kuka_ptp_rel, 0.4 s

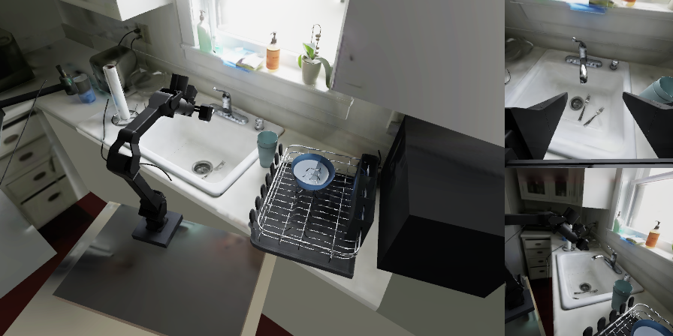R joints -4 77 77 -42 1 -1, 382 -34 267, 75 -8 -65, -8 -100 2, 86. Camera -546 -543 1000, 67 20 -71, 29 -96 0

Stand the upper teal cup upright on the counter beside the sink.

PTP_REL {A1 -17.78, A2 19.06, A3 8.37, A4 10.00, A5 6.69, A6 0.71}
